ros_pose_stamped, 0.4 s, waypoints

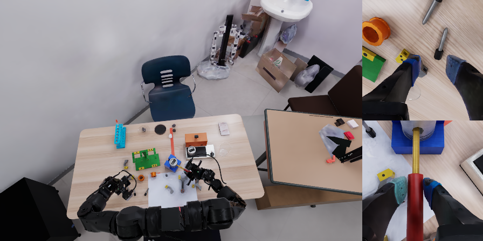R 282 -74 55, 42 57 -70, 80 -60 0, 18. L 230 295 47, 13 -16 -98, -59 78 -21, 29. Camera -42 -37 1251, 50 -3 -87, -11 -99 -2
right_pose: {position: {x: 0.2824, y: -0.0741, z: 0.0552}, orientation: {x: -0.825, y: -0.414, z: -0.344, w: 0.174}}
right_gripper: {position: 0.0178}
left_pose: {position: {x: 0.2298, y: 0.2948, z: 0.0474}, orientation: {x: -0.318, y: 0.942, z: -0.099, w: 0.036}}
left_gripper: {position: 0.0287}

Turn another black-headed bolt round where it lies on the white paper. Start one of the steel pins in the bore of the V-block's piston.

right_pose: {position: {x: 0.2597, y: -0.2042, z: 0.0789}, orientation: {x: -0.883, y: -0.296, z: -0.348, w: 0.111}}
right_gripper: {position: 0.0000}
left_pose: {position: {x: 0.2129, y: 0.2722, z: 0.0500}, orientation: {x: -0.460, y: 0.847, z: -0.264, w: 0.043}}
left_gripper: {position: 0.0295}
